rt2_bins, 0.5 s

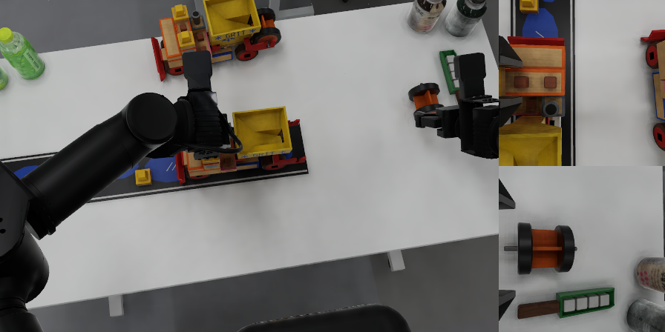R 519 -410 74, 50 -1 -87, -2 -100 0, 79. L 507 70 150, 20 0 -98, -4 -100 -1, 31. Camera 140 51 1113, 30 -5 -95, -16 -99 0

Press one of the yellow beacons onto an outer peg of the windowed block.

0 128 128 128 128 128 128 64 127 129 121 128 128 128 255
